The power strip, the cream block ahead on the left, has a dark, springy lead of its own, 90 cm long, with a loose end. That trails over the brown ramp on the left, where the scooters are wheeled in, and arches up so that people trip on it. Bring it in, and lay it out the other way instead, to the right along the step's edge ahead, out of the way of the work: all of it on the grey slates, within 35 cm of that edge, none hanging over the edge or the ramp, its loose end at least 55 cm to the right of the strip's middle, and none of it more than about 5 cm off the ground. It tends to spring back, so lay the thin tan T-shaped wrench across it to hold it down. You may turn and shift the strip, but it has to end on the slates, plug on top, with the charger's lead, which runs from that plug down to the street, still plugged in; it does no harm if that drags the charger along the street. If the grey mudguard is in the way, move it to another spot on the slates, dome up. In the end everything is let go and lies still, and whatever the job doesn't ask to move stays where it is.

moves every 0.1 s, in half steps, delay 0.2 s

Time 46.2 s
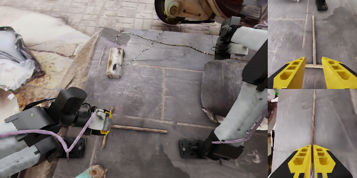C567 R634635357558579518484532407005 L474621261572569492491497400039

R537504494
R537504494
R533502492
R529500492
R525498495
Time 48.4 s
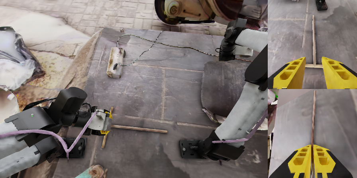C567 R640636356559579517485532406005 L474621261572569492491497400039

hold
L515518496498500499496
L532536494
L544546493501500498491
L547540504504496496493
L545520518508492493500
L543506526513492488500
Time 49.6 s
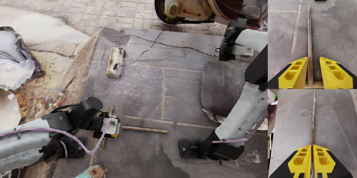C567 R640636356560579517485532406005 L482635257570570487488494401030

L513504513505496494500
L512504513505496494500
L510508512504496496500
L510508512504496496500
L508506511504496497470
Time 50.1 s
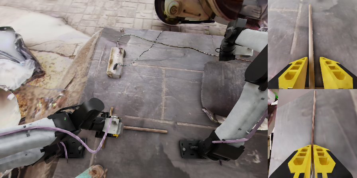C567 R640636356560579517485532406005 L483637257571569488488495401030

L504506506503496499470
L498506504502496501489
L499506502502498501489
L499506502502498501489
L499506502
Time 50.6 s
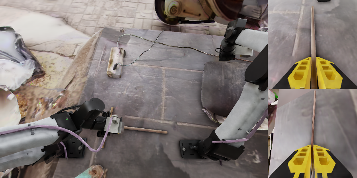C567 R640636356560579517485532406005 L484637258573568490490496401011

L499506502
L499506502
L499506502
L499506502
L497506501
L497506501
L499506502
L499474506
L501444512
L504420522502496501490
L516404535505494498490
L528408559507484495490
L532418570508478493490
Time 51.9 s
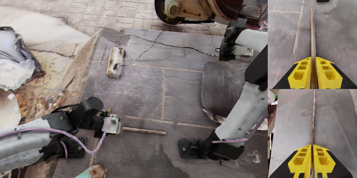C567 R640636356560579517485532406005 L482630259570571489491494401011

L533432582506470492490
L537436591506464492490
L544436599507460490490
L548430605509458487490
L550428608513458484490
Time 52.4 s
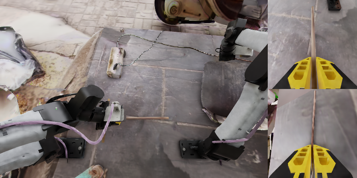C567 R640636356560579517485532406005 L485623271567574501509493401011

L553426612514458482490
L557426614515460483490
L561424618516460481490
L565424620519462480490
L565424620520462479490
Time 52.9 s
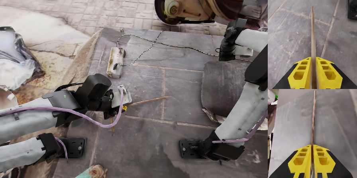C567 R640636356560579517485531406005 L490621285563576515531493405011

L567428619520464479490
L567428619522464480490
L571428621522464480490
L571428621522466480490
L572428619522466480490
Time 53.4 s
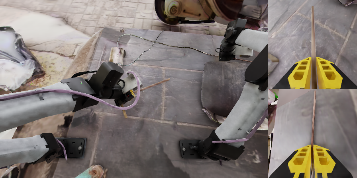C567 R640636356560579517485531406005 L497620298558577526546494412011

L571428617522466480490
L571428617522466480490
L570428614522468480490
L567430612521468481490
L564434609520468483490
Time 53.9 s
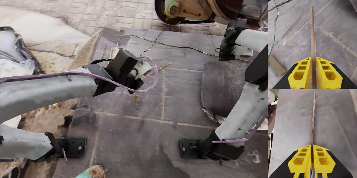C567 R640636356560579517485531406005 L507619314553576537560496420011

L560436602519468485490
L553438594518470487490
L543438582516474486490
L533438564516480486490
L531436558519482485490
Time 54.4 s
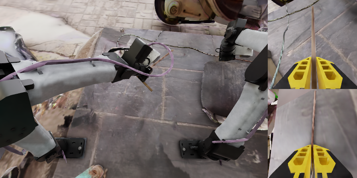C567 R640636356560579517485531406005 L515618327547576545571497430011

L532436556519484485490
L535434560520484483490
L535432560520484483490
L533432555522486484490
L533430555522486484490
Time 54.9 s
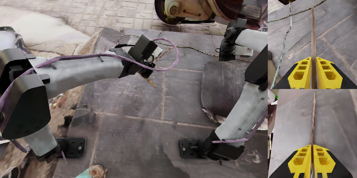C567 R640636356560579517485531406005 L517619331544577547575497434011

L533430555522486484490
L532430556522486484490
L528430550522488484490
L525430544522490484490
L522430540522492484490
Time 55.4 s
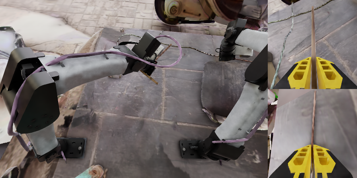C567 R640636356560579517485531406005 L518619334542577549578498437011

L525430539522492482490
L525430539522492482490
L524434537520494483490
L521446529517496484490
L516460522513498488490
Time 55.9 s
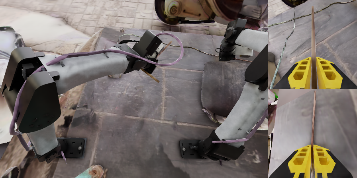C567 R640636356560579517485531406005 L519615336542574553579499439011

L510474512509500491490
L505482507506500496490
L504486504
L502490501
L500492500
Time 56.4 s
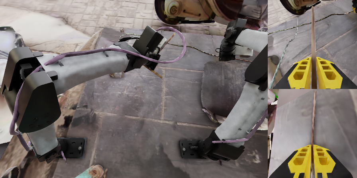C567 R640636356560579517485531406005 L521612339544569557580498440011

L500494500
L500494500
L500494500
L501494498
L501494498
L500494500
L500494500
L500494500
L500496500
L501496498
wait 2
L514510516
L528522534
L539538551
L540572554496500503490
L534600548492500507490
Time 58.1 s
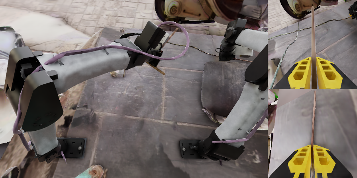C567 R640636356560579517485531406005 L528606345548564560580497440011

L529608548491502509490
L527602549491500509490
L522598549489500508490
L513602545487500507490
L508612538487500509490
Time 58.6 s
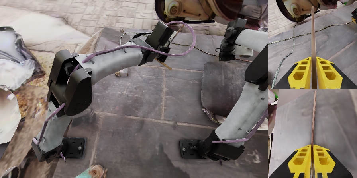C567 R640636356560579517485531406005 L537614356549561562579498439011

L500622527483500512490
L497628519482502513490
L491624504482502513490
L487618495483502512490
L484608492484502510490
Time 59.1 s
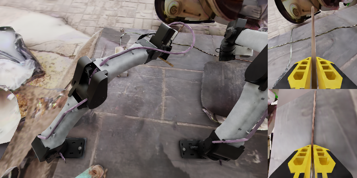C567 R640636356560579517485531406005 L541623362548561563580499440011

L484602492485502508490
L484608492485502508490
L482616491482502509490
L482612491482502509490
L482608491482500509490
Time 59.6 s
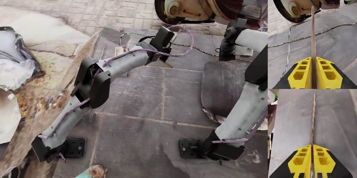C567 R640636356560579517485531406005 L541624362549561563580499439011

L480602490481500511521
L480600490482500509521
L479598489481500511517
L474610485478500513500
L471614481476500517500
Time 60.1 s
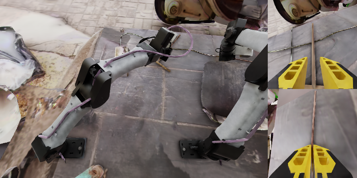C567 R640636356560579517485531406005 L542623364550557565580498439031

L475608478478500518500
L476560472481502515500
L480496469487502507500
L485434472
L500500500500500500500
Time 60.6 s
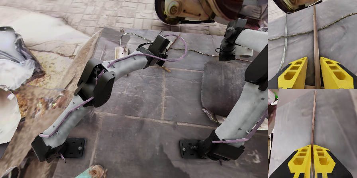C567 R640636356560579517485531406005 L538637362546566560580499440031

L500500500
L509496509
L504496504
L503496504
L503496504
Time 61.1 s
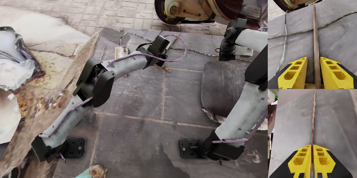C567 R640636356560579517485531406005 L538637361546566559580498440031

L500472500
L500450496
L496428489
L494406481
L479380458
L467356436
L479364449506502492500
L482352451511500488500
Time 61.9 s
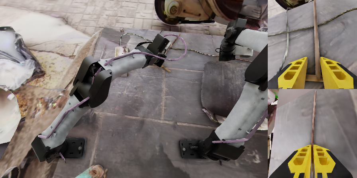C567 R640636356560579517485531406005 L531631355542572555580499440031

L482358439511500488500
L465368415508500493500
L465354410509500491500
L480372443513500488500
L489402472512498490500
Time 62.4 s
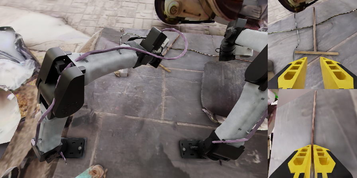C567 R640636356560579517485531406005 L525614342545571555579498439031

L496442491510496494500
L496468494505496498500
L496468494505496498500
L498466495506498496500
L497466496506498496500
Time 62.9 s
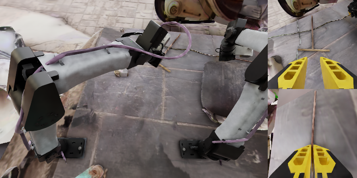C567 R640636356560579517485531406005 L524608340546568557579498439031

L500468496506500496500
L504468497504500496500
L504478497
L503492499
hold
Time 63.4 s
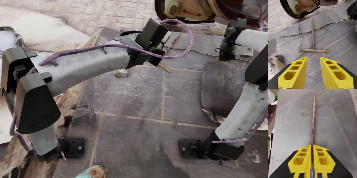C567 R640636356560579517485531406005 L524604339546566559580498440031

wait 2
R506502501
R512506499
R516508499
R521510497
R521510499500500500523
R518510500500500500523
R518508500500500500516
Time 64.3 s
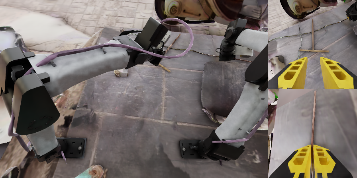C567 R641636356560579516484531406018 L524604339546566559580498440031

R511510505
R505510507
R504508509
R497482505
R492458503 L500504500
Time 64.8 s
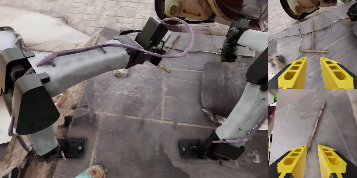C567 R643636355560579516484531406026 L524603340546566559580498440031

R483430498 L500504500
R478404491
R471376478 L500504500
R463360472 L500504500
R454358463
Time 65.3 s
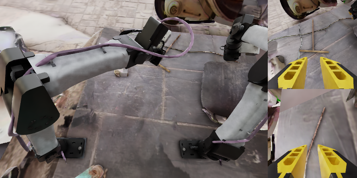C567 R642623354560578516484532406026 L524603340546566559580498440031

R452364458
R463412463
R477458470495504502500
R487494478493504501500
R489506486493502501500
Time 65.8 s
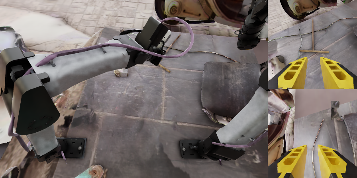C567 R637602351560578520485535407026 L524603340546566559580498440031

R490504488
R491504491
R491502491
R494502495
R496502496
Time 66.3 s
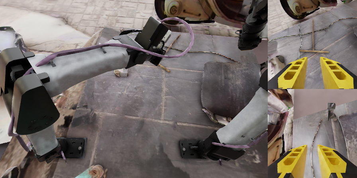C567 R636603349560578517485532407026 L524603340546566559580498440031

hold
hold
R500496500
R500494500
R500494500
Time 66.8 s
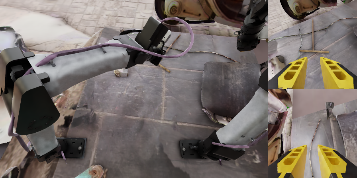C567 R635604349560579516484531406026 L524603340546566559580498440031

R500496500
hold
hold
hold
hold
hold
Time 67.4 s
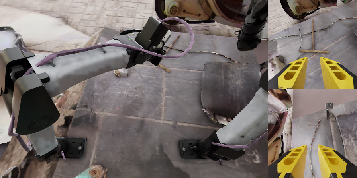C567 R635603348560578516484532406026 L524603340546566559580498440031

hold
hold
hold
hold
hold
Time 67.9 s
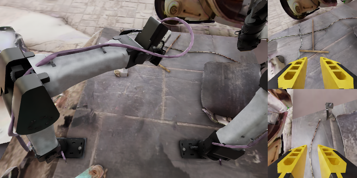C567 R635603348560578516484531406026 L524603340546566559580498440031

hold
hold
hold
hold
hold
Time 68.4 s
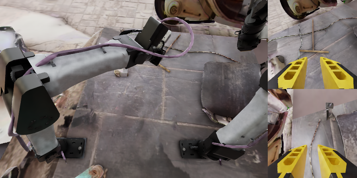C567 R635603348560578516484532406026 L524603340546566559580498440031

done
